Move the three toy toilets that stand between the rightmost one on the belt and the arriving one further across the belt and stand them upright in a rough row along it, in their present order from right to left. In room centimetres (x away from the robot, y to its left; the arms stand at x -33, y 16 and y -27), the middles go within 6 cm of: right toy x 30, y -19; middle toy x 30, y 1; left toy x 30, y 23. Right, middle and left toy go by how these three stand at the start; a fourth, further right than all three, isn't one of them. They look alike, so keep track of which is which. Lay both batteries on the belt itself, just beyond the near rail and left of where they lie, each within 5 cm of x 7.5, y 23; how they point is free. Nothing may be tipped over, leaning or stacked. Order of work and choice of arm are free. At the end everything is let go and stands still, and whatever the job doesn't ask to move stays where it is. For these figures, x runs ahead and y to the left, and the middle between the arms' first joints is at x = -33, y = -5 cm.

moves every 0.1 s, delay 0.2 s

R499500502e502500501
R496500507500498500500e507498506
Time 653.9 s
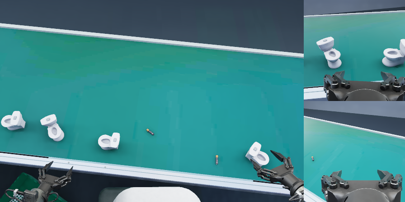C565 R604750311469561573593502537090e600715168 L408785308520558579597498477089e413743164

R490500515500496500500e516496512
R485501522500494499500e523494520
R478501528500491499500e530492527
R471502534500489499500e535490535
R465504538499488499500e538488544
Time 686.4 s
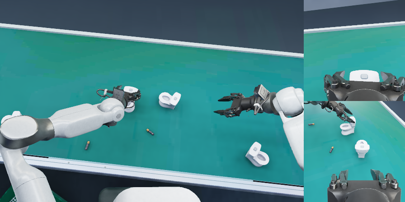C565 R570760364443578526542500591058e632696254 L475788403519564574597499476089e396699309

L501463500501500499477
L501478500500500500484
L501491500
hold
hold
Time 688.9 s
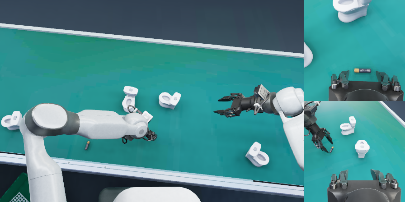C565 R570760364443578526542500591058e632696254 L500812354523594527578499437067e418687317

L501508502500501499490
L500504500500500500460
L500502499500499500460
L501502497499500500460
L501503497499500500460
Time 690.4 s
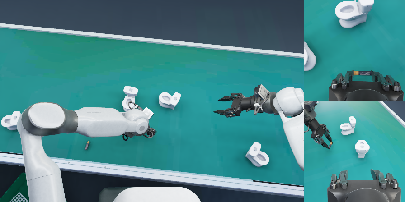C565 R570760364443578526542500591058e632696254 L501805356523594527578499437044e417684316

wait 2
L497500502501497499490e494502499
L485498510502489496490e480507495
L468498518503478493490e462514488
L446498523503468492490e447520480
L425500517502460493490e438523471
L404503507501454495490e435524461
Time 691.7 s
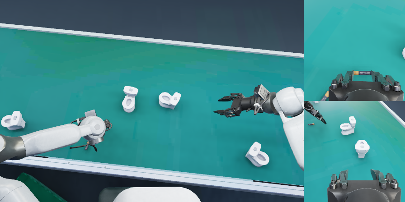C565 R570760364443578526542500591058e632696254 L436807356489591540590492542044e375698292

L467502467496482500490e484504474
L489500487499494500490e494502490
L500500498
hold
hold
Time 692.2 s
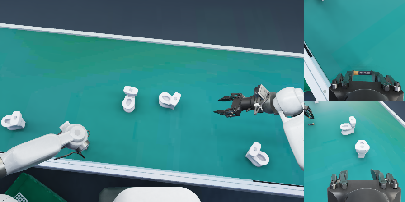C565 R570760364443578526542500591058e632696254 L414809339475594525569499573044e364702277

hold
L500508501
L500516500
L499516499
L498512498
L499507500
L499505500e503496505
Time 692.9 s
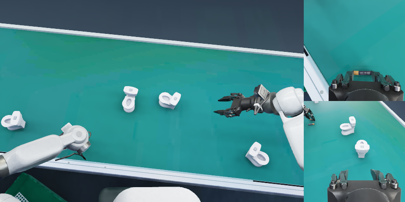C565 R570760364443578526542500591058e632696254 L414814339476594526569498572044e365703278

L499503500500500500515e502495504
L498501500500500500515
L498501499499499500513
L498501499499499501505
hold
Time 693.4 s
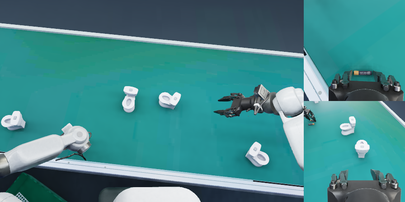C565 R570760364443578526542500591058e632696254 L414815339476594525569498573057e366702279

hold
hold
L499484500
L499468500
L502466503501501499532
L503473503501501499532
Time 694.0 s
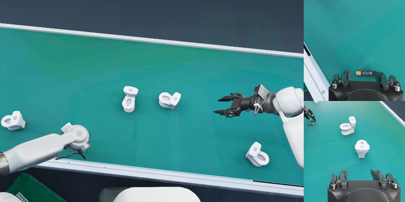C565 R570760364443578526542500591058e632696254 L413809338474594524568500573058e365701278

L502486501501500499522
L502494502501500499506
hold
hold
hold
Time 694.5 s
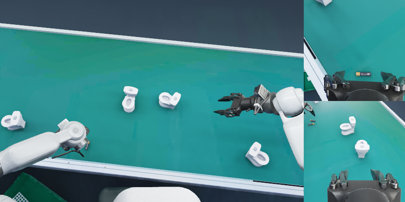C565 R570760364443578526542500591058e632696254 L414803339475594525569499573089e364698276

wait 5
L493499505501498501500e500500500
L471496518501491503500e500499500
L443491533502482506500e500498501
L419484542503475509500e501497501
L405478541504471509500e501497501
L400472534504469507500e500497500
L404470523504469506500e500497500
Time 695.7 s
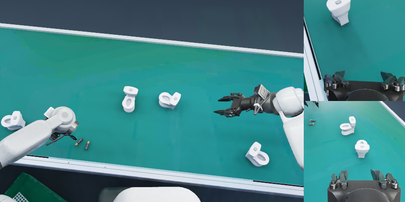C565 R570760364443578526542500591058e632696254 L385797353459589517542502591089e364697276

L416472513503472504500e501497501
L435478504502477502500e501498501
L460486501502486502500e501499501
L484495500501494501500e500499501
L497499499
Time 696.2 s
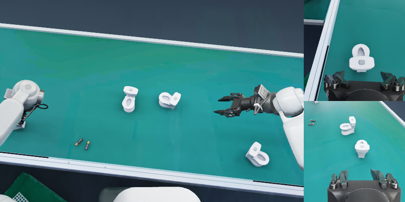C565 R570760364443578526542500591058e632696254 L350785360449586502501498600089e364696276

hold
hold
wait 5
L494511500
L488522499
L486526497
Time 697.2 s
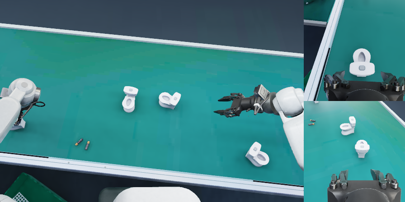C565 R570760364443578526542500591058e632696254 L348785360449586502499498600089e364697276

L487523497
L490518499e500513499
L492515498e500513498
L497508500500501499460
L498502500500501500460
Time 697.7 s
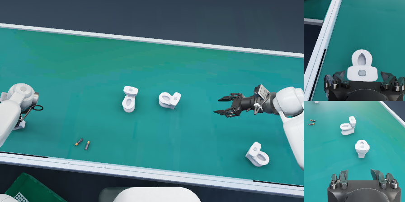C565 R570760364443578526542500591058e632696254 L343795360449586501499498600089e364700277

L499500500500500500460
L500501500500500500460
L500501500500500500460
L500501500500500500460
L500495500
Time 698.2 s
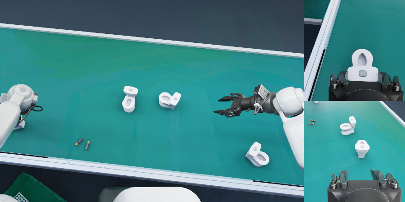C565 R570760364443578526542500591058e632696254 L342796359449586501500499600070e364702276

L500489500
L500478501
L500472502
L501481503
L501493503
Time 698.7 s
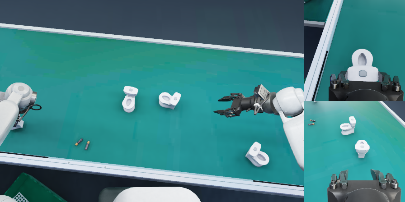C565 R570760364443578526542500591058e632696254 L342790359449586500500499600070e364700276

hold
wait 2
L520500515500509500490e503500506
L572502547501531501490e513500523
L642504573501554500490e526500541
L607504544499537500490e519500529
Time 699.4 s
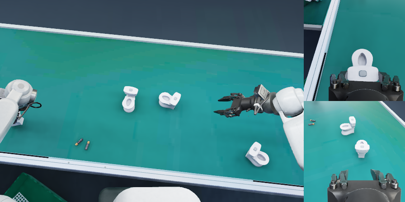C565 R570760364443578526542500591058e632696254 L348788364449585507511499599070e365699277

L619505528499539499490e522500529
L639507520499549500490e527500531
L611506509499534498490e521500524
L555504496499517499490e511500511
L519503497499507501490e504500504
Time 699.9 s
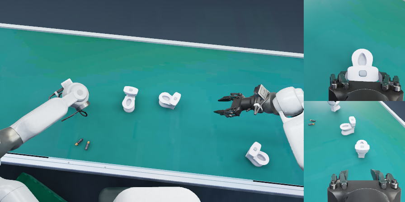C565 R570760364443578526542500591058e632696254 L412789386470586542579498561070e376699293

L514502497500504500490
hold
hold
L501501499
hold
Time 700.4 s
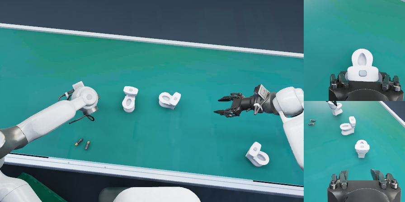C565 R570760364443578526542500591058e632696254 L421790385474586544585499552070e379699296

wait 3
L500506500
L500510500
L499511500
L500508500
L500505500
L500505500
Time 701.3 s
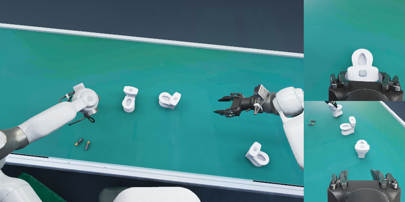C565 R570760364443578526542500591058e632696254 L421794385475586545585498552070e379700296

L500506500
L500507500
L500505500e503497503
L499503500e503495503
L499502500499500500520
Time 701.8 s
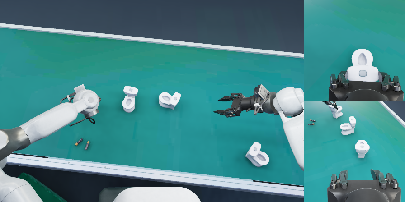C565 R570760364443578526542500591058e632696254 L421796385475586545585498552070e379701296

L499502500499500500520
L499502500500500500517
L500501500500500500506
hold
hold
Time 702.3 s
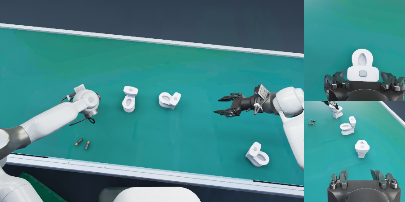C565 R570760364443578526542500591058e632696254 L421796385475586545585498552089e380699297

hold
L499485499
L499469499
L501449503
L503439503
L502448504
L501461503
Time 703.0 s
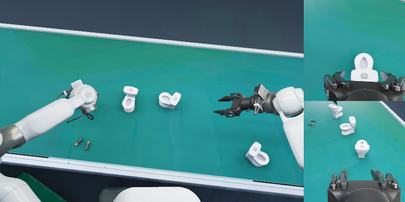C565 R570760364443578526542500591058e632696254 L421780384474587543585499552089e378694295

L500469500
L501467502
L501478503
L501491502
hold
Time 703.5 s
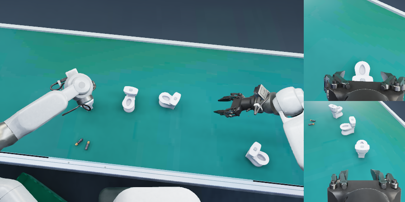C565 R570760364443578526542500591058e632696254 L421765385475586544585498552089e377688293

hold
hold
hold
hold
hold
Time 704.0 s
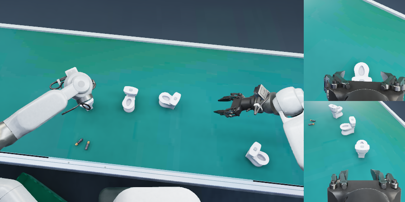C565 R570760364443578526542500591058e632696254 L421764385475586544585498552089e377687293

hold
hold
hold
hold
hold
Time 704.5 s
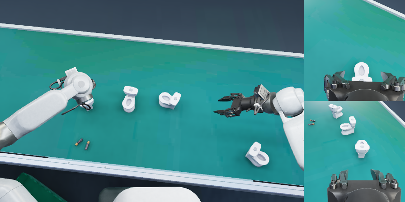C565 R570760364443578526542500591058e632696254 L421764385475586544585498552089e377687293

hold
hold
hold
hold
hold
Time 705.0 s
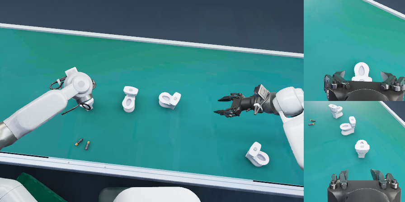C565 R570760364443578526542500591058e632696254 L421764385475586544585498552089e377687293

done
